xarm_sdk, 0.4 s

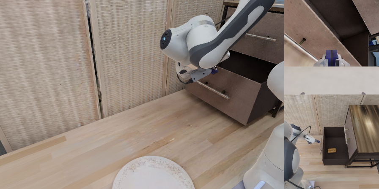R 378 -136 237, -12 -83 -54, -64 -35 68, 0. Camera -80 513 567, 72 -46 -52, -53 -85 0
arm.set_servo_cartesian([378.3, -136.5, 237.4, 128.3, -29.6, -29.5])
arm.set_gripper_position(0)

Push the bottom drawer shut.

arm.set_servo_cartesian([380.2, -142.6, 210.6, 121.1, -31.7, -19.4])
